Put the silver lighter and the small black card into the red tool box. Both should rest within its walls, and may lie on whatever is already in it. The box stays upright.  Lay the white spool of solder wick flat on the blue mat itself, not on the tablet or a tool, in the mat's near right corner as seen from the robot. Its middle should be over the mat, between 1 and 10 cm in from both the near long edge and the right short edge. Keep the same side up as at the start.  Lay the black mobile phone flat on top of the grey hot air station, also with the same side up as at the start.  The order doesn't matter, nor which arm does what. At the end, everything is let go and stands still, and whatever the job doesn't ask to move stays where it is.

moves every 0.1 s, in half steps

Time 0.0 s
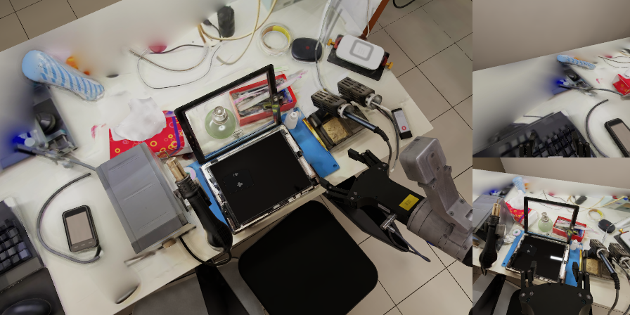C576 R548629281444558559574503567070e587629175 L361658244493558581600499509069e398647126

R492508503500496498500
R485518508500494496500 L502500500
R483522510499492494500 L504500500
R481520510499492494500e523470503 L504502500
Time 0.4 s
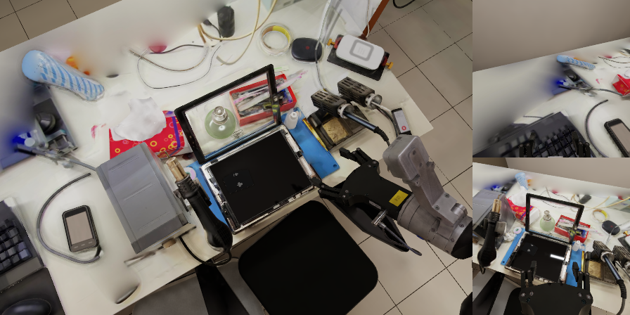C576 R545632282443560557571501570070e588628176 L361657244493558581600500509069e398647126

R487516508500494496500e524468501 L504502500
R488524503497492494500 L504502501
R485524508499492494500
R483522510499492494500
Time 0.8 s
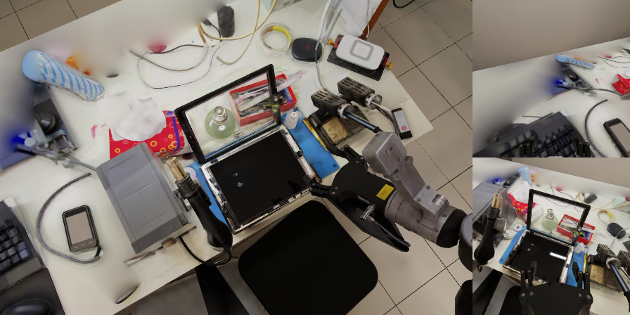C576 R541636284442562553567499574070e591624177 L361658244493558581600499509069e398647126

R483522510501492496500
R483522510501492496500 L502502500
R481522510500492496500e510484515 L502500500498500500500
R481520510501492494500e512482517 L502500500
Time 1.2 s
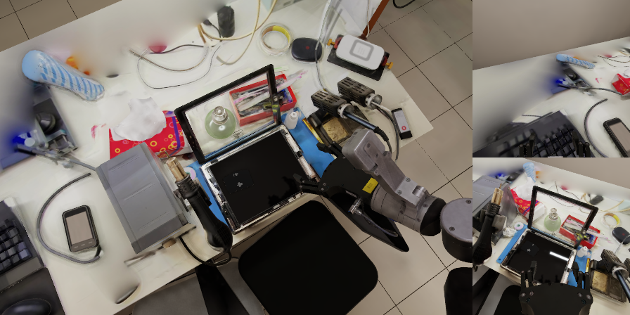C576 R538640286441563551563496578070e593622180 L362658244493558581600499509069e398647126

R483524508499492494500 L502498502
R491516505500494496500
R491512507501494496500
R485518510501492496500
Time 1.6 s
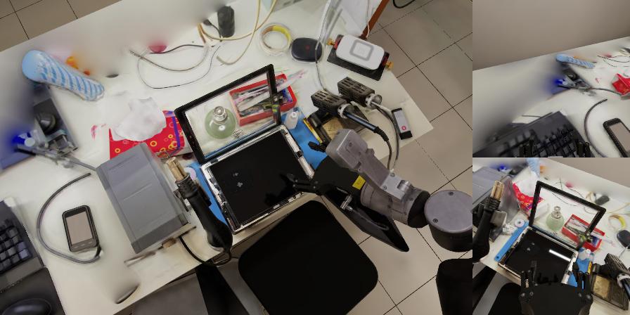C576 R535644287441565548558494581070e594620183 L362658244493558581600500509069e398647126

R481522510501490496500 L502500500
R483520510501490494500
R483520510501492494500 L502502500e491496495
R483520512501492496500 L502502500e491496495
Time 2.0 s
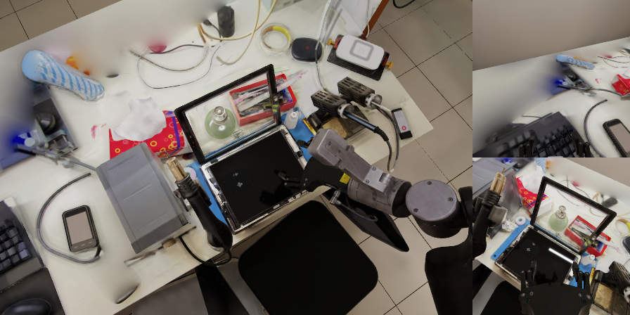C576 R531648289440567544552491585070e594618187 L362658245493558581600500509069e398647125

R483522510501490496500 L504502500
R489514507501494496500
R489512507501494496500 L504502500498500498500
R485516510501490496500 L504502500
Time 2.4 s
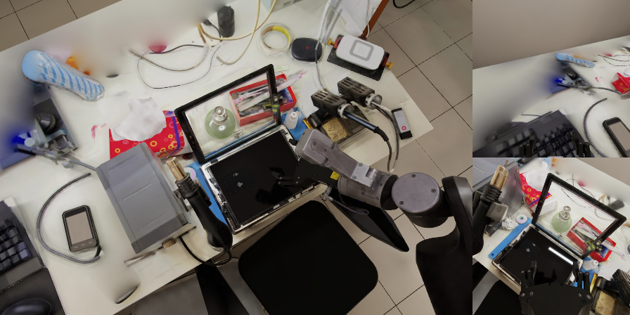C576 R528652290439568541547489588070e595616190 L362658244493559580600500509069e397647125

R483520512503488494500 L504498501
R483520512503488494500
R483520512501488494500 L502500502
R489516511501490496500
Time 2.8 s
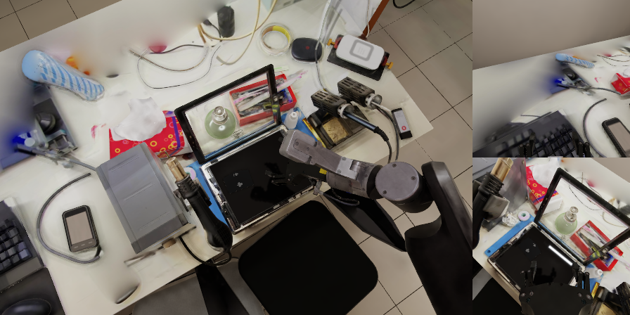C576 R525656292439570537538486591070e595613196 L363658245493559580600500509069e397647125

R487514512503488496500 L502502500
R485518510503484494500 L504502500
R483518510501482494500 L504502500
R483518512501484494500 L504502500
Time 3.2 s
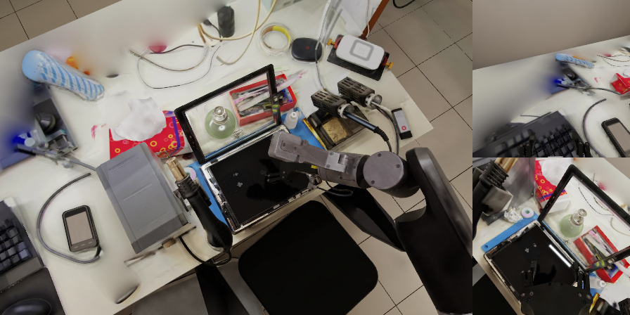C576 R522660294438572530527483595070e594612202 L363658245493559580600500509069e397647125

R489510511503490496500 L504502500e491496495
R487508510503486496500 L506502499498498498500e491496495
R485516508501478492500 L504504500
R481516510501476492500 L506502501
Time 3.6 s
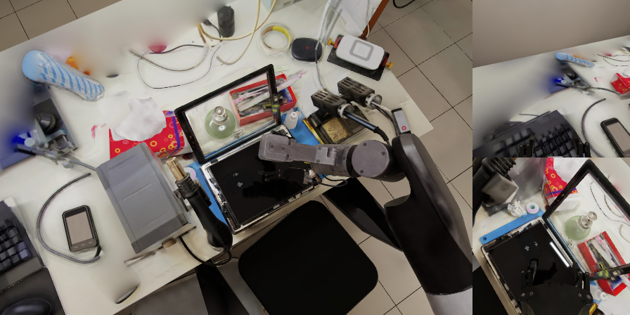C576 R519664295438575523513481597070e591612208 L364658245493560580600499510069e396646125

R477512513503474494500 L504500501
R477514513505470491500 L506500501
R483508510503478496500 L506502501
R483504508501476496500e480490537 L506502501498500498500
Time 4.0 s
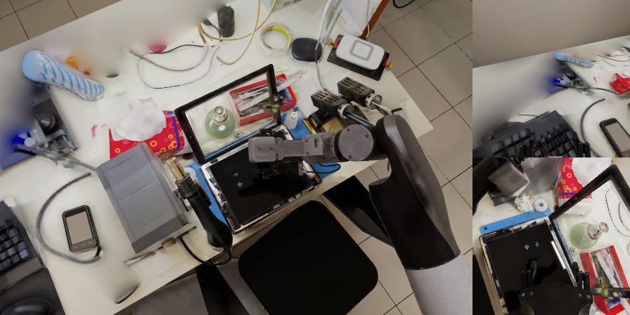C576 R516668296439578512493479598070e585615215 L365658245493560579600499510069e397646125

R486514504503468490500e475486545 L506502499
R489510505504466487494 L506500501
R486506504503466490494 L506500501
R486504502503464490483 L506502501498500500500e492496499
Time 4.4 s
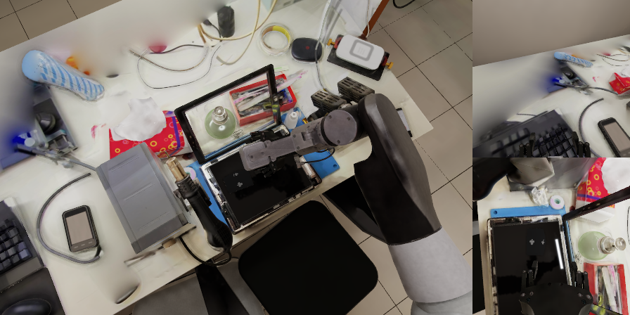C576 R514671296445583498466480592063e579613224 L366658245493561579600498510069e397646125

R486504502505464489486e478458547 L506502501e490496499
R492500503505466489492 L510502501496500500500
R499498504506468487500 L512502500
R496498502507468489500 L512498502498500498500
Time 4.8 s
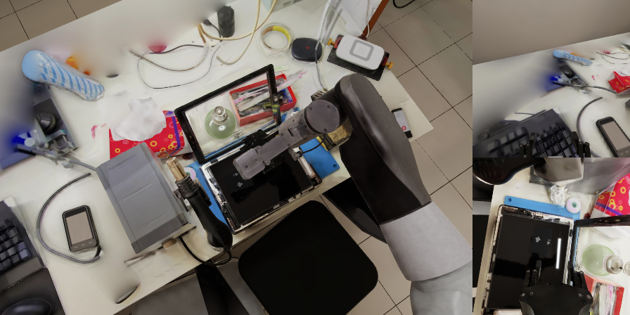C576 R513672295453588488443481580052e575605232 L368659245493563578600499510069e396646126

R494498499507466491500 L512500502
R498498500507466489500 L513500504498500498500
R496498499507466489500 L512500502496500499500
R496498500509466491500 L512498502
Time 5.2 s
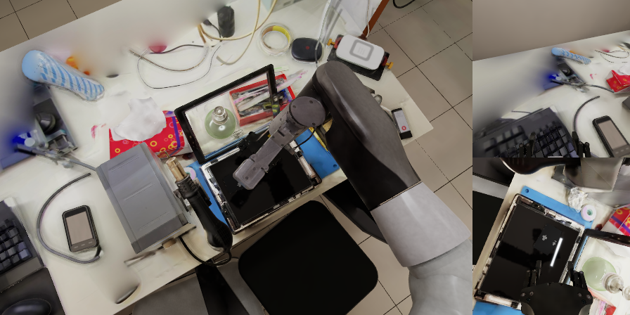C576 R512673294464591481423482562052e570598237 L370659245494565576599498510069e395646127

R498498498509466491500 L513498504498500500500
R498500496509466491500 L514500502e482492498
R498498496509466493500 L512500502498500498500e464480488
R497498494509466493500 L510504499494500501500
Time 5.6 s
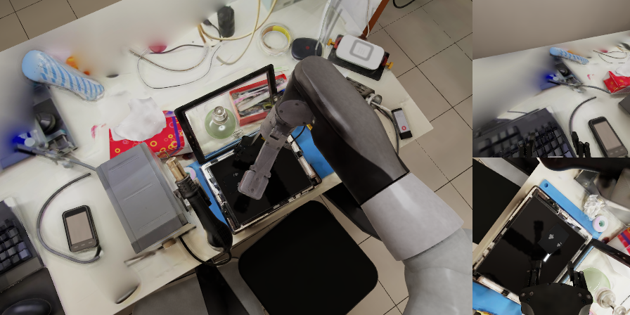C576 R512673294474594480410484539052e567595240 L373659246494566575599497510069e392645126

R497498494509466493500 L510504501
R495498495509466495500 L512500502496502500500
R495500495511466495500e493476507 L512498502e469482498
R495500495512464497500e495472507 L508500501496500500500
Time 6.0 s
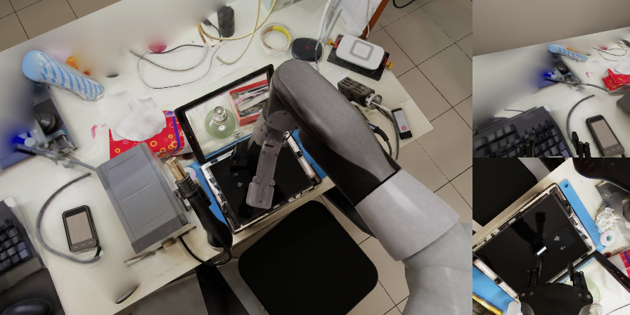C576 R512673292483597481402485514052e566592241 L375659246495568573599497510069e387641126

R500494496509464495500 L510500501
R497494494510466497500 L512498502498500500500
R495498493510464499500 L512500502496500499500e476484501
R495498493510466499500 L512500502e476484503
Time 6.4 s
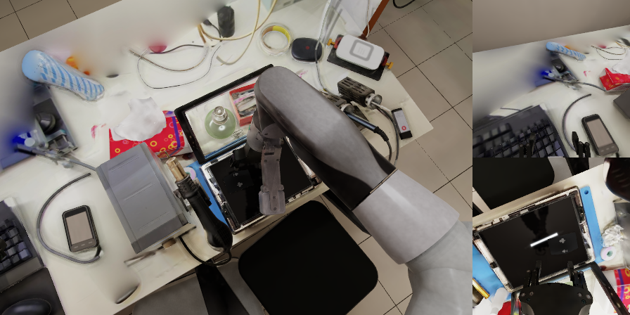C576 R512672291490598485402488487052e566590242 L378659246495570572599496511069e384640126

R497498492510466499500e504480500 L506500501
R497496492508466501500e506478499 L510500501498500500500
R501492496510466499500 L512500502
R500496496510466501500 L515500504498500498500e487492508
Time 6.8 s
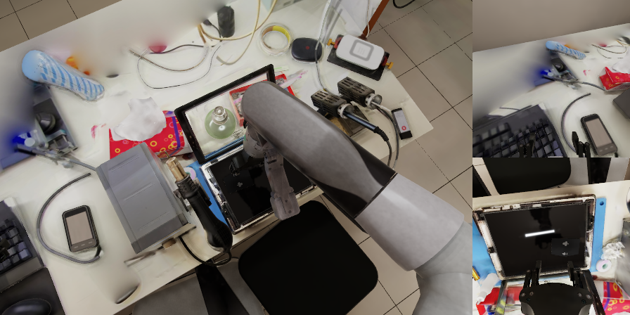C576 R511672290493599490408490461052e567587242 L380659247495571570599496511069e383639127

R497498492506466503500 L514502502e483488506
R503490496508466499500 L508502501496500502500
R500486500510464499500 L512502502
R498490496508464501500 L515500504500500498500e489494505
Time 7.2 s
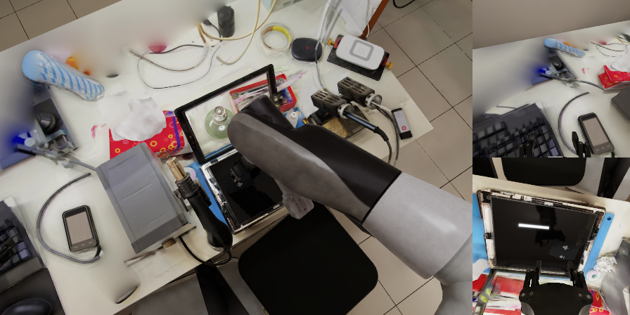C576 R511671289494600494422492438052e566577242 L383660247495572569599496511069e381638128

R498492496506464501500 L514500502498500498500e484488504
R497494492504464503500 L508502501
R499494492504464501500 L512500502498500500500
R495494495504464503500e496466497 L512502502
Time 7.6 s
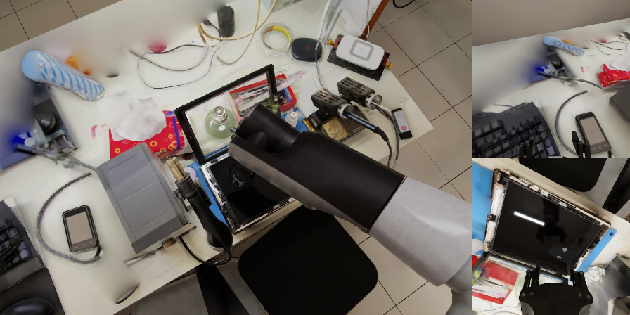C576 R510671288494600497442493419052e567574241 L384660247495574568599496512069e380637129

R495494495504464503500e490458497 L517500504500498498500e480484504
R500490498504464500500 L514502502e470476504
R496492499504464501500 L506502501496500502500
R496494499504464501500 L510500503
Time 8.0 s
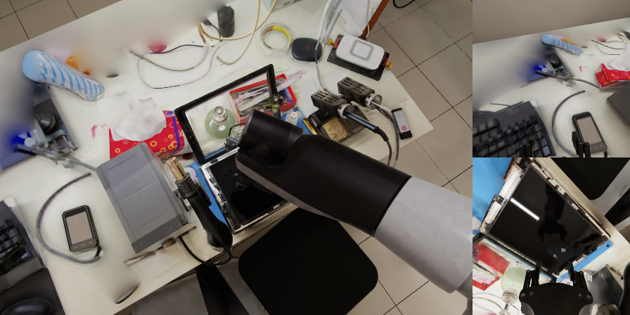C576 R509670287493600498465495406052e565568240 L387661247494574567599496513069e377635130

R498494496502462500500 L513500504498500498500e481484508
R496496497502462500500e502504500 L514502502e472476505
R496498497502464500500e508514499 L506502501
R491502493498466502500 L510502501498498500500
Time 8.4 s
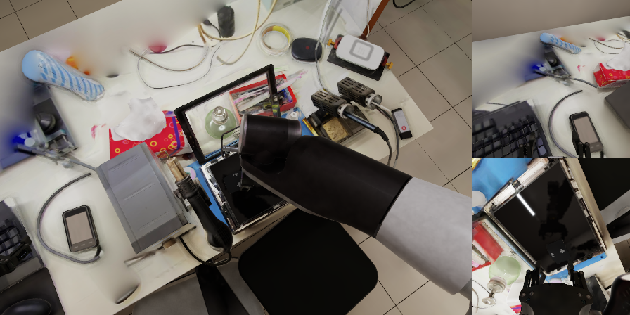C576 R508669287493600497493497400052e565567240 L389661248494575565599496514069e374633132

R493502495500464500500 L512502502e479482511
R498502498502476500500 L523504503498498498500e475476513
R498502496500488500500 L518510502
R498504496500490498500 L527510505498498500500
